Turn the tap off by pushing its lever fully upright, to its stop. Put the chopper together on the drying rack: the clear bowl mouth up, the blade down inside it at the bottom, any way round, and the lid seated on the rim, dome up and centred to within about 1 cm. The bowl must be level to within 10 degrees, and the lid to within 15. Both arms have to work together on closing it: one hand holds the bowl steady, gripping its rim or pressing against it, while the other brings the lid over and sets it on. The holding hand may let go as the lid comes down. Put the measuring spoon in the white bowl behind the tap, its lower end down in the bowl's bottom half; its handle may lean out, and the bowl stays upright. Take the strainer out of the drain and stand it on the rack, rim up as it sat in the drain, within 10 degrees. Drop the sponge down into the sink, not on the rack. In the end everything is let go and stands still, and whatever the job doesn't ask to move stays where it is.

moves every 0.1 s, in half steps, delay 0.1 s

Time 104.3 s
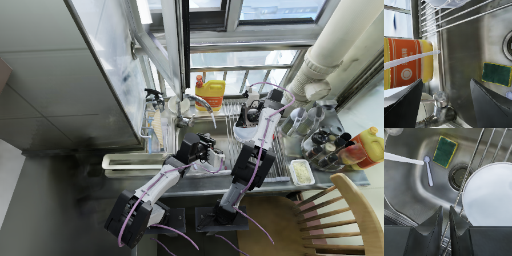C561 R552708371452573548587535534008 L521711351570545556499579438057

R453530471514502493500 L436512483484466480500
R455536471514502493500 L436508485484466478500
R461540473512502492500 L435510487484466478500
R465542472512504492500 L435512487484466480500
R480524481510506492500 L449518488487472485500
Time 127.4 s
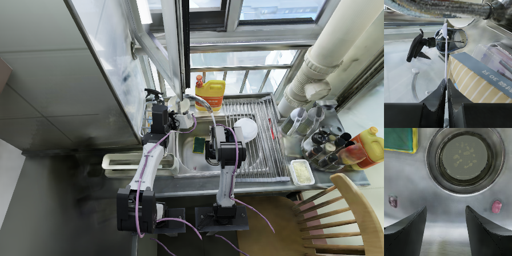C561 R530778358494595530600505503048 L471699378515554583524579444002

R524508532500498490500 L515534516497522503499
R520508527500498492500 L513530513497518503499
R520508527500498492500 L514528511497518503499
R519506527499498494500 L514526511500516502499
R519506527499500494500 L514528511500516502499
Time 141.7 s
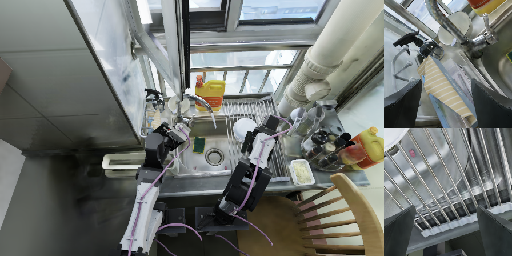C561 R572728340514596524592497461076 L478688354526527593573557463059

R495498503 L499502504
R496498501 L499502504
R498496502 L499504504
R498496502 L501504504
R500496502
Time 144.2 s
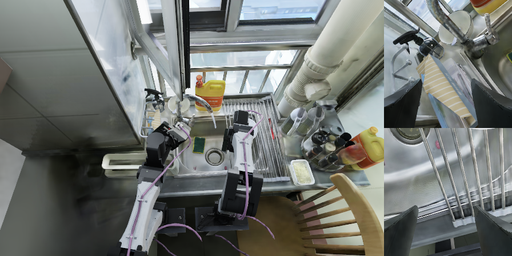C561 R549726344514595526597492476069 L478689355524527593575556464060

R441544507494502488500
R443558508492500488495
R447568508492498488495
R449572507490498490500
R452574505490498490500
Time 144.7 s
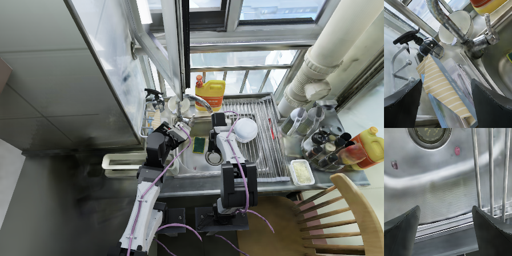C561 R535735348517594529598488484064 L478689355524527593575556464060

R453574508492496490500
R454574506492496488500
R463578508492494490495
R473586512492494492495
R486574507491496494500
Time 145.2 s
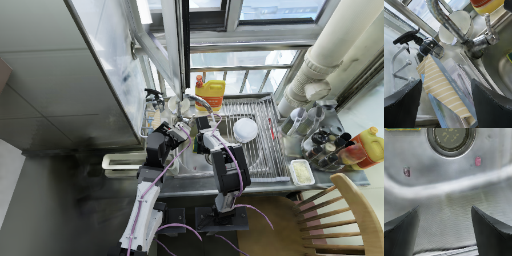C561 R523748353517594529599485492061 L478689355524527593575556464060

R500576508493494496500
R511580517494490501500
R515574507491490502500
R531578501487488503494
R539576509490488508494
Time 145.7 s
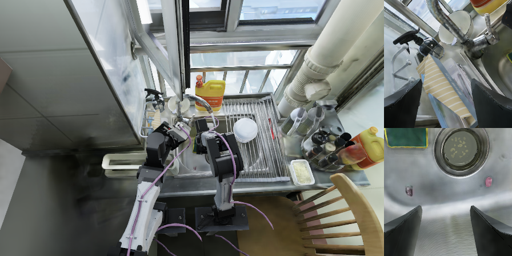C561 R523761358513594531599487496058 L478689355524527593575556464060

R543576510490488510500
R530560496488488508500
R521552497490488508500
R518546504494488507500
R518548502492490506500
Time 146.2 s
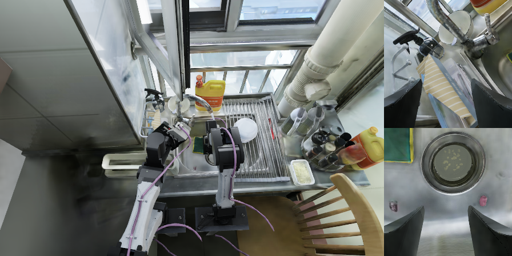C561 R530771362507595531600493500054 L478689355524527593575556464060

R518542502492492506500
R513536507495494505500
R509528512497494505500
R507526516499494504500
R509524516499496504500
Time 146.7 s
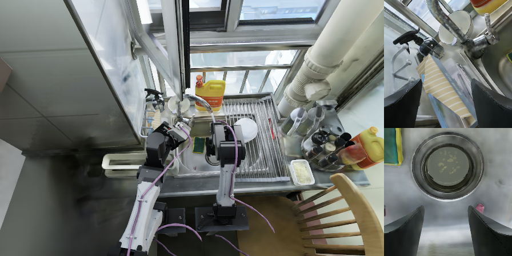C561 R533776362503596529600496503054 L478689355524527593575556464060

R509526514499496504500
R509526512
R506520512
R502516509
R500514510
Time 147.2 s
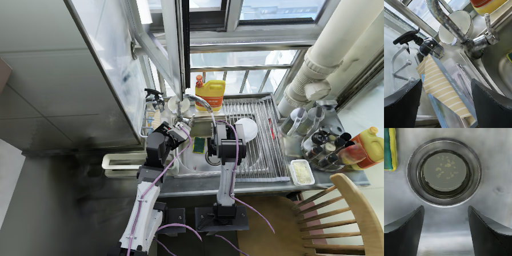C561 R535779363501595530600498504054 L478689355524527593575556464060

R500514508
R500514508
R500514508
R501510504
R502506502
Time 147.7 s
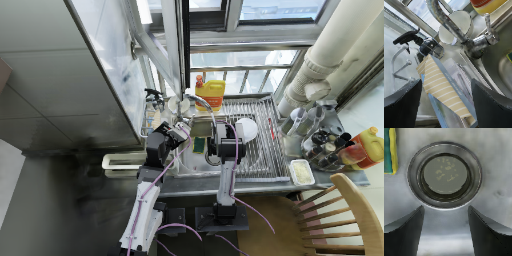C561 R535780364500596529600498505054 L478689355524527593575556464060

hold
hold
hold
hold
R499518504
R500536510
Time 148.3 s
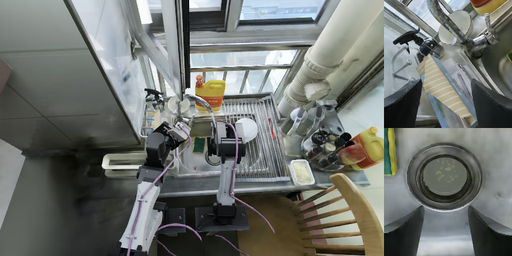C561 R535781365500596529600498505054 L478689355524527593575556464060

R499532506
R498532502
R498528510
R498528510
R497526503
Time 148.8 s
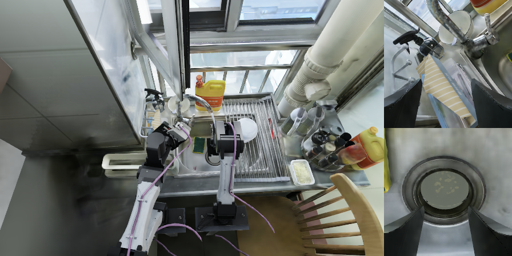C561 R535788367500596529600498505054 L478689355524527593575556464060

R498520502
R497518503
R498510502
R498512502
R498514502
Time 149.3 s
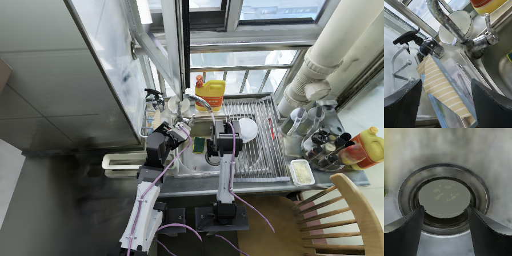C561 R535792367500596529600498505054 L478689355524527593575556464060

R498518502
R497514497
R497506497
hold
hold
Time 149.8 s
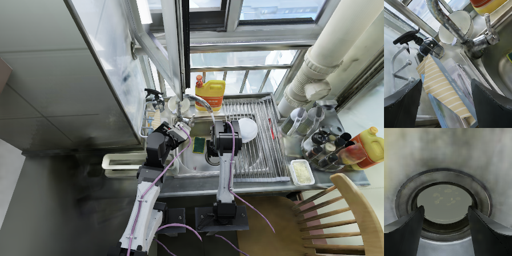C561 R535794367500596529600498505054 L478689355524527593575556464060

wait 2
R498500502500500502522
R498500500500500502522
R500500500500500500513
R500500498498500500512
R500500498498500500512
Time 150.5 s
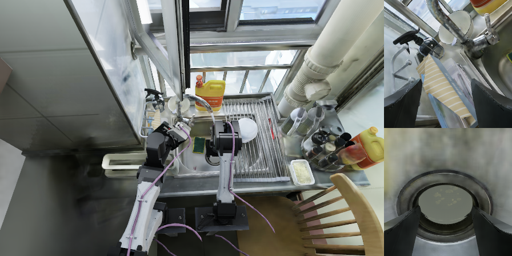C561 R535794368500596529600499505063 L478689355524527593575556464060

R500500498498500500512
R500500498500500500512
R500500498500500500512
R500500498500500500512
R500500498500500500512
R500500498500500500512
R500498498500500500512
R500496498500500500512
R500496498500500500512
R500494498500500500512
R500492498500500500512
R500492498500500500512
R500490500500500500512
R500488500500500500512
R500488500500500500512
R500486502500500500512
R500484502500500500512
R499480506502500500512
R501476506502500500512
R501472506502500500512
R500470508502500498512
R500470508502500498512
R501474506504500499512
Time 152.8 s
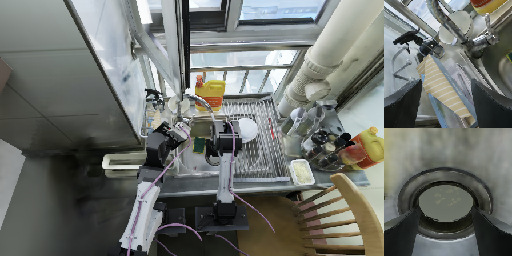C561 R535793367499596528600499505063 L478689355524527593575556464060

R502476509504500499512
R501476506504500499512
R501476504502500500512
R501480504502502500512
R501490504502500500512
